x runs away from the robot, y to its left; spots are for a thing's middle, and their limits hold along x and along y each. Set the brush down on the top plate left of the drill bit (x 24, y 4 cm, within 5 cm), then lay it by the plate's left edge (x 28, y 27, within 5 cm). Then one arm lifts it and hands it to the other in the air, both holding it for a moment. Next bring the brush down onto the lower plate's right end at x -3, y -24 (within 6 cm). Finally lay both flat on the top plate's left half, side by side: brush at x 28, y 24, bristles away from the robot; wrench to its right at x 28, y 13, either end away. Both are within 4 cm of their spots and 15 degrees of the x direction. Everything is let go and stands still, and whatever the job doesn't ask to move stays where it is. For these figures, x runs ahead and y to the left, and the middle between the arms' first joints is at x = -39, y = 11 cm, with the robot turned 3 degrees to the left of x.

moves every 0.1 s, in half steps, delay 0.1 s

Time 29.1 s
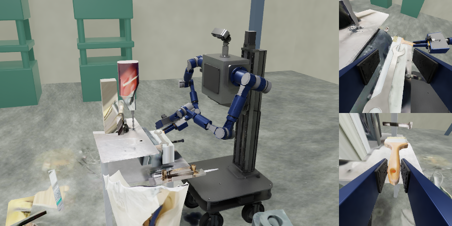C520 R489740792416542467462496592023e541661870 L485698721460556573583487555062e573668624

R498532496495500496490 L503512501492518502500
R498530496497500495490 L502510499492514502500
R499524498498498496490 L501506497493512504500e490496515
R499512498 L499504498496508502500e500506521
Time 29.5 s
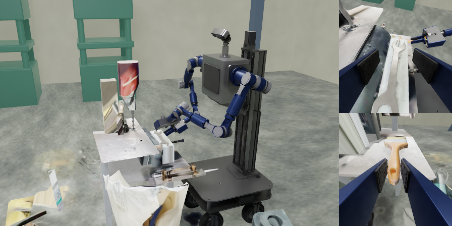C520 R489746791417544465461499592023e540663868 L485701720468560573589493545062e571666626

L500508500496510500500
L504514498490516503500
L500510496493514504500
L499508498495512503500
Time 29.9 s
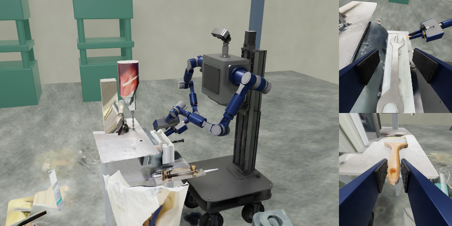C520 R488748791418544465460499592023e540663868 L486703720473563573593496537062e568665629

L502506499496508502500e495500516
L499504498496508502500e497502520
L501508497494510501500
L501508497495510503500
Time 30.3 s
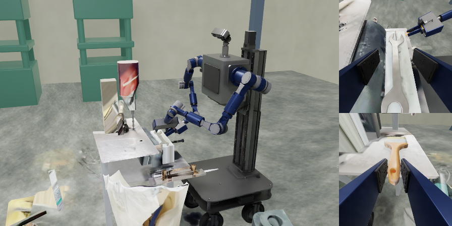C520 R488748791418544465460499592023e540663868 L486705719478565572595499530062e566664631

L500504500496506502500
hold
hold
hold
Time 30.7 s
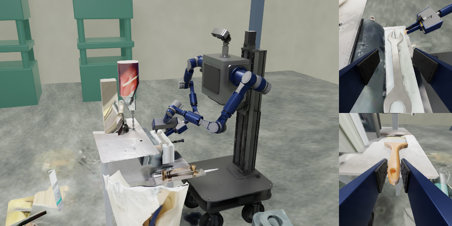C520 R488748791418544465460499592023e540663868 L486706719480567572597501526062e565662631

hold
R500500500500500500525 L499518507500500500486
R501500502500500500525 L498534513500498500486
R500500500500500500514 L497532515500498500495
L499524512
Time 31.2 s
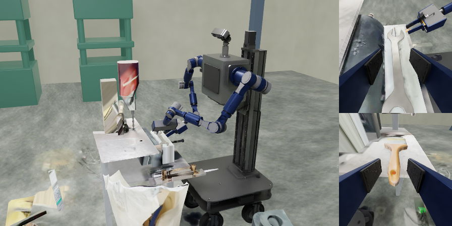C520 R488747791417544465460499592047e540663868 L485710720480567571596501527050e565663633

R500502500501500497500 L499518507
R497502499502500495500 L499518503e508510516
R497502499502500495500 L500516500e510510515
R497500499502500495500 L501512502
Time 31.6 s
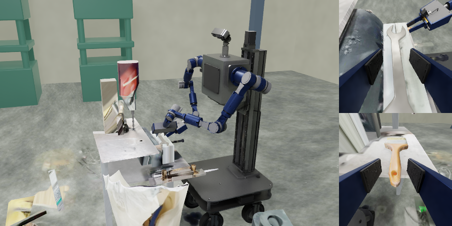C520 R488748791418546465461500592047e540663868 L485714722479567571596501527050e566664636

R497500499 L501510502
R497502499503500496500 L500510500
L500510500
R499500498500500496500 L499508503
